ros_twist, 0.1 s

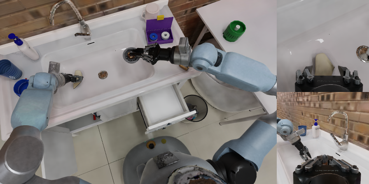R 560 -30 737, 55 78 -29, 82 -58 1, 13. L 679 292 472, 42 -26 -87, -52 -85 0, 70. Camera 201 73 1339, 28 -10 -95, -34 -94 0

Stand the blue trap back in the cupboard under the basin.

right_twist: {linear: {x: 0.000, y: 0.000, z: 0.000}, angular: {x: 0.00, y: 0.00, z: 0.00}}
right_gripper: {position: 0.000}
left_twist: {linear: {x: -0.002, y: 0.006, z: -0.027}, angular: {x: 0.00, y: 0.04, z: 0.00}}
left_gripper: {position: 0.070}
